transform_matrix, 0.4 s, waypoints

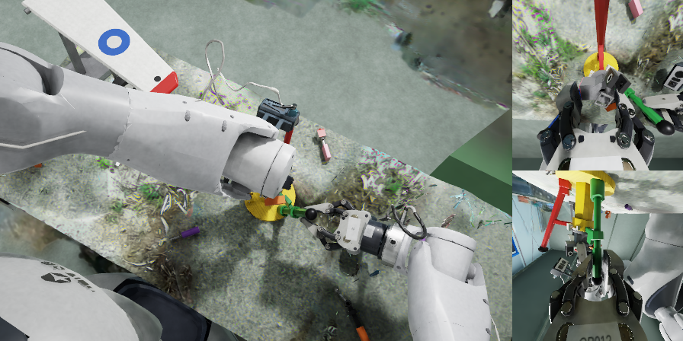R 413 -187 120, -8 96 -25, -97 -13 -20, 16. L 443 -89 124, 27 3 -96, 10 -100 0, 60. Camera 176 -213 956, 30 17 -94, 48 -88 0
right matrix: 0.227 -0.971 -0.080 0.413 -0.230 -0.134 0.964 -0.187 -0.946 -0.200 -0.254 0.120; gripper: 0.016
left matrix: 0.959 0.096 0.268 0.443 0.091 -0.995 0.029 -0.089 0.269 -0.004 -0.963 0.124; gripper: 0.060

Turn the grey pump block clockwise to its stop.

right matrix: 0.226 -0.971 -0.081 0.413 -0.230 -0.134 0.964 -0.187 -0.946 -0.199 -0.254 0.120; gripper: 0.000
left matrix: 0.962 -0.037 0.269 0.442 -0.037 -0.999 -0.006 -0.087 0.270 -0.004 -0.963 0.122; gripper: 0.018
